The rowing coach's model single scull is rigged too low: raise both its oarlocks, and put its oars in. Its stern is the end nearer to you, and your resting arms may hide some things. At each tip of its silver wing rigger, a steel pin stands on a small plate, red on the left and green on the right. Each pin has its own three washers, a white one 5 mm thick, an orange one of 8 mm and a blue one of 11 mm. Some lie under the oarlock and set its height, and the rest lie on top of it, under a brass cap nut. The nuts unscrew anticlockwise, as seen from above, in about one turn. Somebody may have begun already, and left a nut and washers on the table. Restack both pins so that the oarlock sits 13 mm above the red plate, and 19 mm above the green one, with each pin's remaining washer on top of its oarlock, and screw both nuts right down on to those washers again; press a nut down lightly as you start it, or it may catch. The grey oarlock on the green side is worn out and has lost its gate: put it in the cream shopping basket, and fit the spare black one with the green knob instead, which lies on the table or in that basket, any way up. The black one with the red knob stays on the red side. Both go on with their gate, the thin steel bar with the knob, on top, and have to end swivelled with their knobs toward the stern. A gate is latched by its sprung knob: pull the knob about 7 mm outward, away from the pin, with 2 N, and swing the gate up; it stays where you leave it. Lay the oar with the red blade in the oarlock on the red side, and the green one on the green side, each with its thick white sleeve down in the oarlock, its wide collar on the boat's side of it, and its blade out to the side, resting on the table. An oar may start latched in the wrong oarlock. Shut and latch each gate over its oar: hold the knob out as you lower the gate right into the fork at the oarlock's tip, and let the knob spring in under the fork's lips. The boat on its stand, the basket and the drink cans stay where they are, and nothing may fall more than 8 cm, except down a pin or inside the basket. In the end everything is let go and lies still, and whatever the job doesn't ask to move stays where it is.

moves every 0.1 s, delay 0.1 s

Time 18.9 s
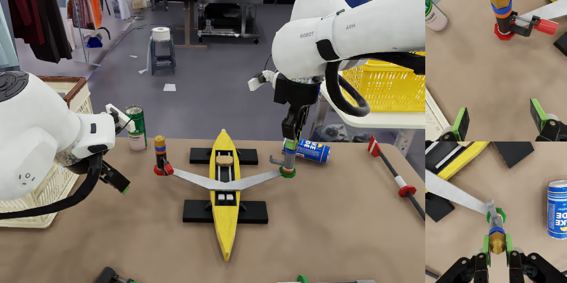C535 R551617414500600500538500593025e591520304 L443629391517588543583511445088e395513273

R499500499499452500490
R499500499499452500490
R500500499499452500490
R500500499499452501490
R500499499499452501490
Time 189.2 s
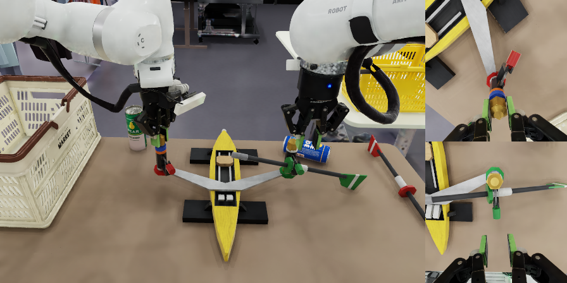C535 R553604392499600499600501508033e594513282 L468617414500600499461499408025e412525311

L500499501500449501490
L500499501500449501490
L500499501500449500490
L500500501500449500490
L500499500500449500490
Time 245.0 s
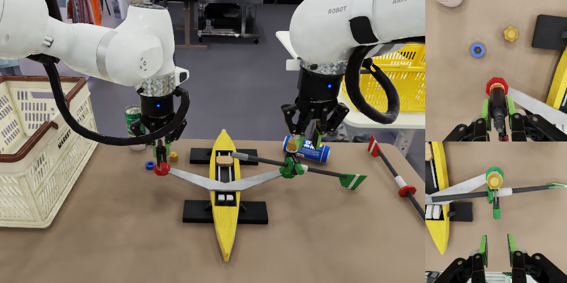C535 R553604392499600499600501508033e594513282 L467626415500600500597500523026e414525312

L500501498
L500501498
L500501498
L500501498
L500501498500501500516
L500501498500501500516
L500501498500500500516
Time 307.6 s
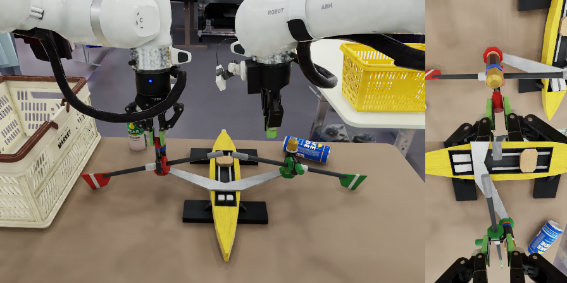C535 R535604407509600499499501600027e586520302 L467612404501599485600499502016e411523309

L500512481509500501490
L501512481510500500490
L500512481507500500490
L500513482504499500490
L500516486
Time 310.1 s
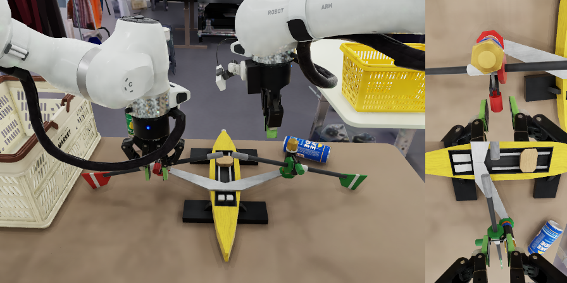C535 R535604407509600499499501600027e586520302 L467627394501600498600499502033e408518298

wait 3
L500489501
L500477501
L499463499
L499459498
L500452498
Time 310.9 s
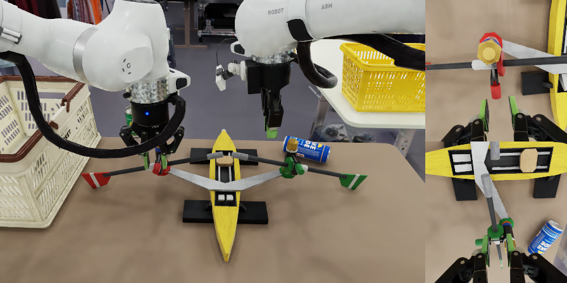C535 R535604407509600499499501600027e586520302 L467615394500600499600500502032e407517295

L500446499
L500464498
L500489498
L501508500
L501503501
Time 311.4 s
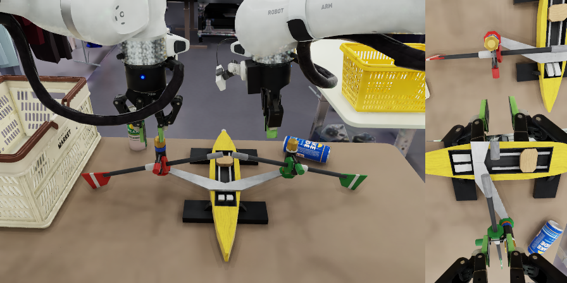C535 R535604407509600499499501600027e586520302 L467602394500600499600500502032e405516292

L500497499
L500499498
hold
hold
hold
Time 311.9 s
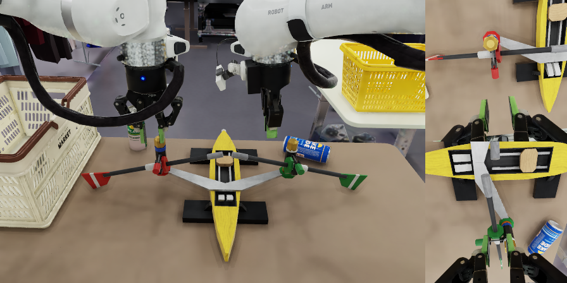C535 R535604407509600499499501600027e586520302 L467602394500600499600500502032e405516292

hold
hold
hold
hold
hold
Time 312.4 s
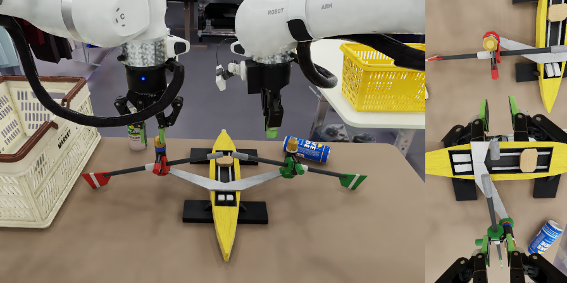C535 R535604407509600499499501600027e586520302 L468602394500600499600500502032e405516292

hold
hold
hold
hold
hold
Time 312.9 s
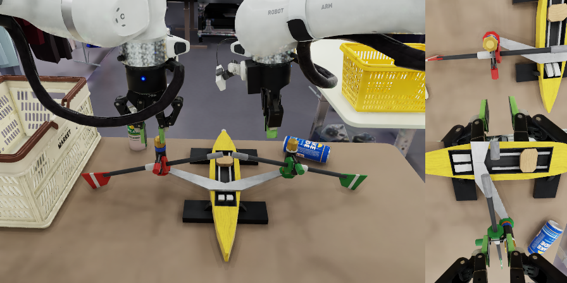C535 R535604407509600499499501600027e586520302 L468602394500600499600500502032e405516292

hold
hold
hold
hold
hold
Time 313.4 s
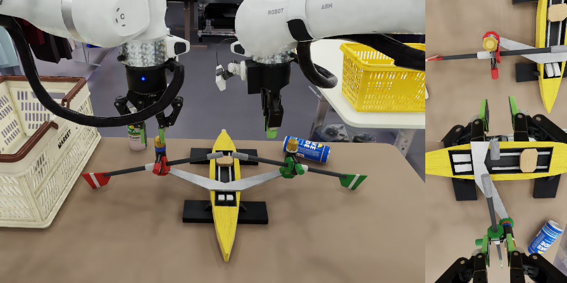C535 R535604407509600499499501600027e586520302 L468602394500600499600500502032e405516292

done
